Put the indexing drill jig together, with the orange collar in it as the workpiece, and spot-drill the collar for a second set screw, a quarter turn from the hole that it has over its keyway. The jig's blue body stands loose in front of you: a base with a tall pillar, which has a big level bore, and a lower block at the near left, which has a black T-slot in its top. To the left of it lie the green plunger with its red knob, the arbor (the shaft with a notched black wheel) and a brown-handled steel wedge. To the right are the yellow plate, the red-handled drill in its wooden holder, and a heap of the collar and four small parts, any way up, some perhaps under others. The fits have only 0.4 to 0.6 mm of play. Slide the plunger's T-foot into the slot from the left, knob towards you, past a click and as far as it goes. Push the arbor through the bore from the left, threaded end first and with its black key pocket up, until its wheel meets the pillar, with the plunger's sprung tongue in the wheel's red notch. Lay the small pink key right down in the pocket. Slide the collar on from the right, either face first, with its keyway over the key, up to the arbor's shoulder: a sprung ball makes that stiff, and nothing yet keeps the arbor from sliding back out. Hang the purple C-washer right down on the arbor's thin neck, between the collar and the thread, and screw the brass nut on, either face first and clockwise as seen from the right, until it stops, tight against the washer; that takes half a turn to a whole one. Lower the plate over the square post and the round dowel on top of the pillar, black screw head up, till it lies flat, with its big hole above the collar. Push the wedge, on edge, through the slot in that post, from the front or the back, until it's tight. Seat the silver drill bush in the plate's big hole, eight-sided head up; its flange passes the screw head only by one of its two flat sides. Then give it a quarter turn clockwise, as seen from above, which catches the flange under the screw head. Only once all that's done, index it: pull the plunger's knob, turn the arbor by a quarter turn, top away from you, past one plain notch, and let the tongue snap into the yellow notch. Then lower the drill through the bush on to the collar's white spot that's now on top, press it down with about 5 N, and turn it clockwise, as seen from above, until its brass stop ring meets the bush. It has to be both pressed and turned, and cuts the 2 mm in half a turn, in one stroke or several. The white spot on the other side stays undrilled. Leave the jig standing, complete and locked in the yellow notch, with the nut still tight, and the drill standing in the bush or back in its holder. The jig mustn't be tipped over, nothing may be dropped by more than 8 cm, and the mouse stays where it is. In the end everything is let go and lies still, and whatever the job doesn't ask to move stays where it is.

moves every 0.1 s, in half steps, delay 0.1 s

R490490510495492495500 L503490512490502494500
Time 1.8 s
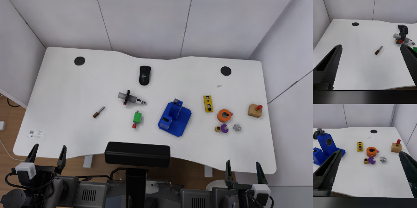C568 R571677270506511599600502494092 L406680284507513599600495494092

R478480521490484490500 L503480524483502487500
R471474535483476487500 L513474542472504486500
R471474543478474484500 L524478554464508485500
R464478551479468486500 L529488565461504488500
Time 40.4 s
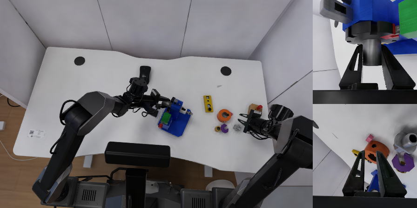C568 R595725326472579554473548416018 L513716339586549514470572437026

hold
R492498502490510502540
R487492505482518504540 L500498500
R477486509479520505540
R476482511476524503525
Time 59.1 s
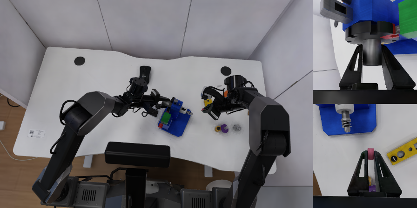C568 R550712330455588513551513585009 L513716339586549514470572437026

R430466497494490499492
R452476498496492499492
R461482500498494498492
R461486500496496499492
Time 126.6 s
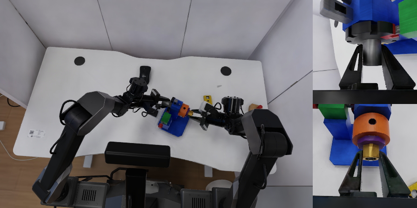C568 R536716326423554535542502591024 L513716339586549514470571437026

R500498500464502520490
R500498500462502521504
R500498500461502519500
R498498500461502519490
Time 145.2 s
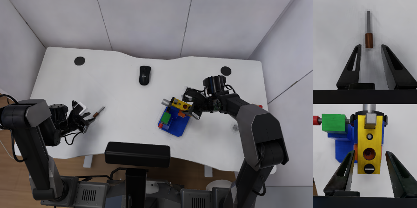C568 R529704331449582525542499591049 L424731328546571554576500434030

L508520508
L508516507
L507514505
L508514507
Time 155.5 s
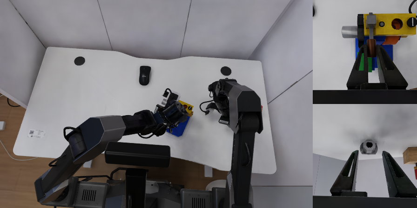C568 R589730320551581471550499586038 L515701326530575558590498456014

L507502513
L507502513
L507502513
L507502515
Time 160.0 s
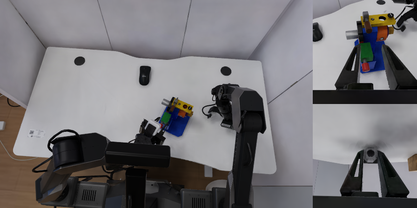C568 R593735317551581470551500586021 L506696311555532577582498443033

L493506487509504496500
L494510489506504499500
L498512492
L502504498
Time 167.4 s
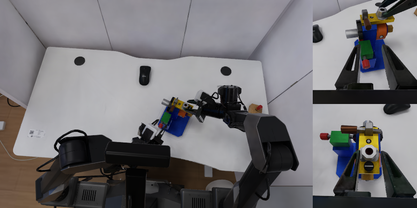C568 R529700330426557536544500590033 L505697310556527578581499441033

R494494499484498465500
R492494500484498465500
R490492500484498467500
R488494503484498467500
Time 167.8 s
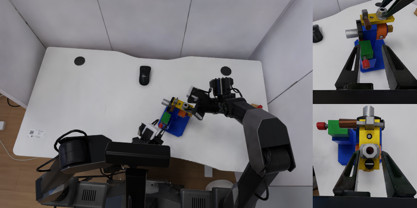C568 R530700330444578528544500590033 L505697310556527578581499441033

R490498502489498476500
R488498503493498485500
R494500499496498493477
R494498499500498498477
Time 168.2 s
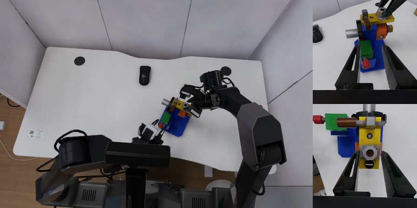C568 R529700330456587521543500590028 L505697310556527578581499441033

R498500498500500500488
R498500500500500500490
R498498498500500500490
R498498498500500500490
R498500500500502500490
R498500500502504500490
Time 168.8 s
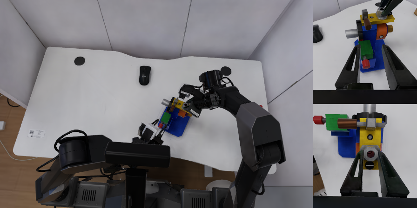C568 R529700330457588521543500590022 L505697310556527578581499441033

R498500500502512500490
R498502500500520502490
R498500500502528502490
R498500500502532500490
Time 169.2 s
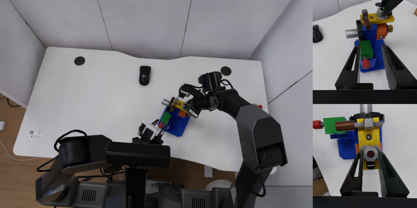C568 R529700330459587526553500585022 L505697310556527578581499441033

R498500500502534500490
R498500502502536500490
R498500502502538500490
R498500502502538500490
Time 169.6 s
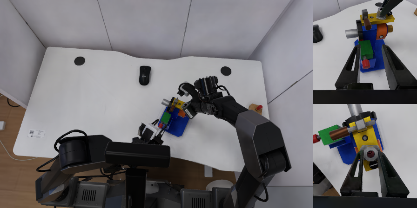C568 R529700330468588536573500568022 L505697310556527578581499441033

R498498502502538500490
R498498502502538500490
R498500502502538500490
R498500502502538500490
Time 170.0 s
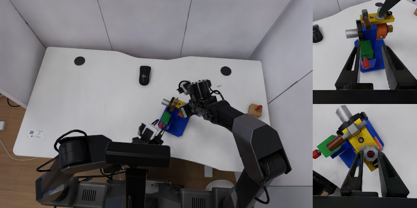C568 R529700330479588543590499544022 L505697310556527578581499441033

R498500502502538500490
R498502502502538500490
R500502500502538498490
R500502502500538498490
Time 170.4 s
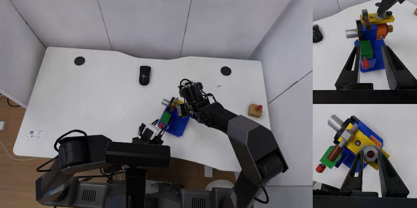C568 R529700330492587548598499517022 L505697310556527578581499441033

R498500502500538498490
R498500502502538498490
R498500502502538500490
R500500502500538500490
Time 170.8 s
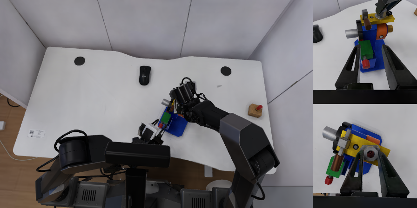C568 R529700330506587548599499489022 L505697310556527578581499441033

R501500504500538498490
R501500504502538498490
R500500502502532498490
R500498502502528498490
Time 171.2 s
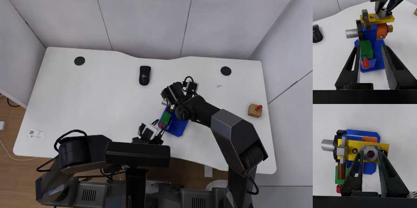C568 R529700330519587545593499462022 L505697310556527578581499441033

R501498504500516500490
hold
hold
hold
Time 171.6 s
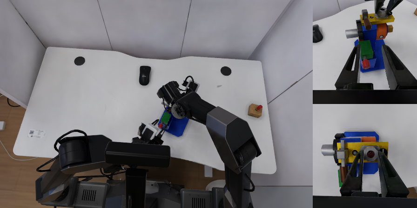C568 R529700330524587543589498454022 L505697310556527578581499441033

hold
R500502500500500500515
R498504498500500500515
R498504498500500500510
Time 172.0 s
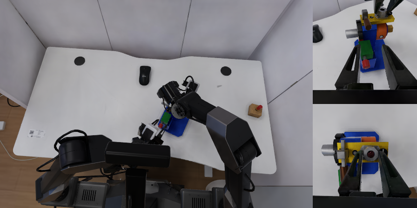C568 R529700330524587543589498454029 L505697310556527578581499441033

R500504498
hold
hold
hold
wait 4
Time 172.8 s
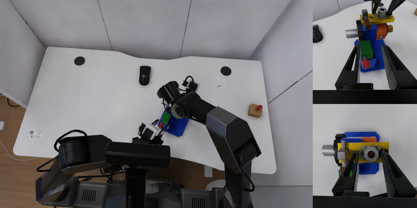C568 R529700330524587543589499454035 L505697310556527578581499441033

hold
R496482493 L497516497491494504500
R493464485500498502500 L495532495481488508500
R495460487497486505509 L494544493476484513500
R500462490496478509509 L494546493474484514500
R508474492496472509505 L494544493476486513500
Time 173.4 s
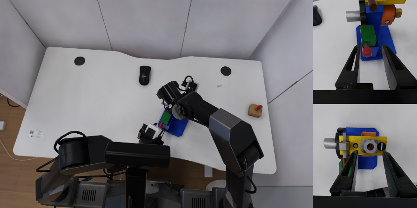C568 R527696327520589542592499460041 L503706308547543577586498449033

R517486494496468509500 L495540495480488513500
R521494493498466509500 L498522498490492508500
R521496493500466510500 L500506502
R519496494504466509500
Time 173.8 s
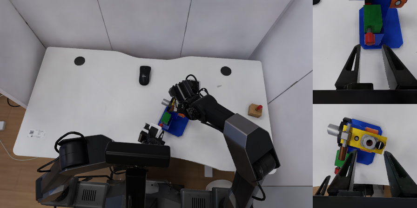C568 R529693326503591542599504485043 L502712307538555574589499455033

R521498495508466508500
R521500493510466506500
R521502493511468506500
R517504494513468505500
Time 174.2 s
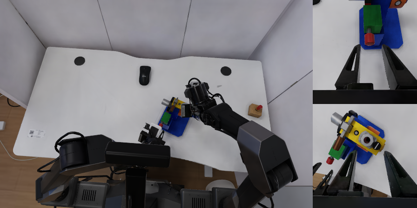C568 R531694325486588545599509512043 L502712307538555574589499455033

R519506494515468503500
R519508494517470502500
R519510494519470502500
R519510494520472500500
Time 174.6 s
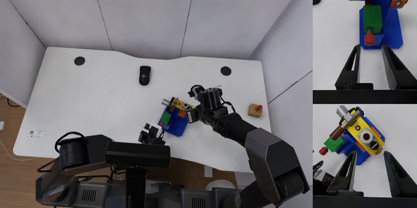C568 R533695324472582550592508538043 L502712308538555574589499455033

R519512494522472499500
R517512492524472499500
R517514492524474497500
R517518492524474497500
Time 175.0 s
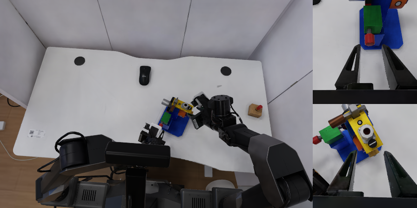C568 R535698323461574555581499558043 L502712308538555575589499455033

R517520494523474495500
R517522494525476494500
R515522495525478494500
R517524492525478492500
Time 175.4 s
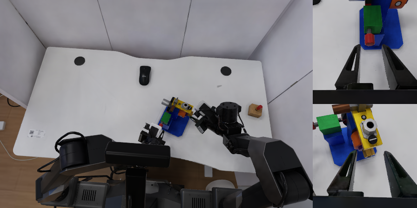C568 R537700322452564560568484572043 L502712308538555575589499455033

R515524493527478492500
R515524495527480492500
R515526493526480490500
R515526495528482490500
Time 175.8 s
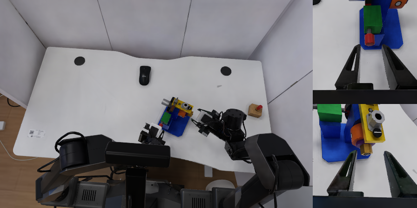C568 R539704321445554564553464577043 L502712308538555575589499455033

R515528493528482490500
R513530493524484489500
R510528498520488489500
R506520499515490493500
